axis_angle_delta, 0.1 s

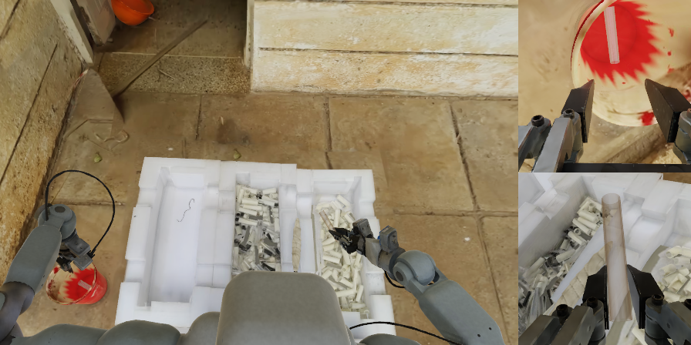R 411 -209 338, 55 56 -62, 58 -79 -21, 17. L 292 633 192, -17 14 -97, -83 51 22, 44. Camera -16 37 1503, 47 0 -88, 4 -100 2

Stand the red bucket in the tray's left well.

right position: 0.0 0.0 0.0; rotation: -0.71 -0.49 0.51 0.1; gripper: 0.0
left position: 1.1 -0.8 0.5; rotation: -0.65 -0.41 -0.63 2.3; gripper: 4.4
